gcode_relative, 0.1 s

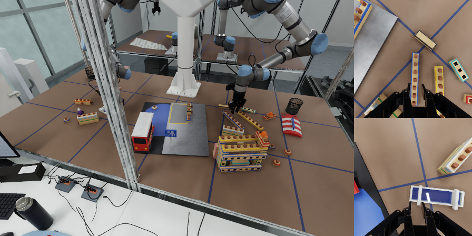R 543 -347 82, 0 0 -100, -25 -97 0, 33. L 348 456 82, 0 0 -100, -65 76 0, 36. Camera 1442 365 842, -75 -23 -62, -29 96 0

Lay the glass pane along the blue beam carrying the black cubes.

T1 G91 G1 X0.2 Y-0.6 Z-0.4 A0.0 B0.0 C0.0 S33.5
T2 G91 G1 X0.0 Y0.0 Z0.0 A0.0 B0.0 C0.0 S35.5
